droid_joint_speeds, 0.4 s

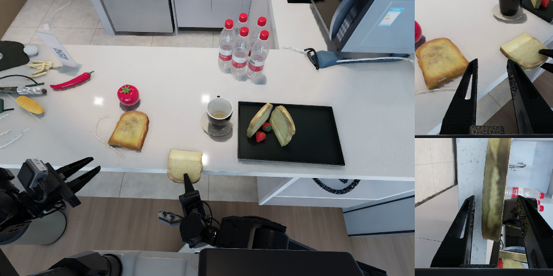R joints 74 152 -59 -81 -56 -80, 260 118 10, 93 32 -17, 16 5 99, 40. L joints 47 83 -34 22 -77 72, 241 339 184, 74 -62 -26, -64 -77 0, 30. Camera 73 45 693, 45 2 -89, 4 -100 0

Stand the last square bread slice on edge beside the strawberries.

[-0.05, -0.01, -0.10, 0.08, 0.04, -0.03, 0.66, 0.00, 0.00, 0.00, 0.00, 0.00, 0.00, 0.70]
